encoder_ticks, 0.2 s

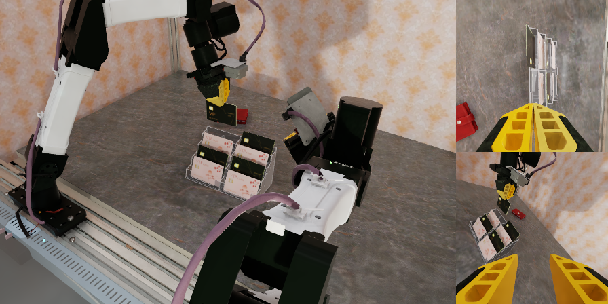R joints 7 46 28 3 -36 -39, 277 -173 240, 70 68 -22, 68 -55 48, 40. L joints -16 119 118 -82 25 64, 374 93 183, -5 -42 -90, -99 -7 9, 0. Camera -310 -408 617, 68 47 -57, 58 -82 0
2124,2575,2368,2081,1635,1605,40,1861,3401,3389,1119,2331,2772,0

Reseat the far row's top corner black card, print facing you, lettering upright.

2124,2575,2368,2081,1635,1605,40,1852,3429,3386,1122,2327,2769,0
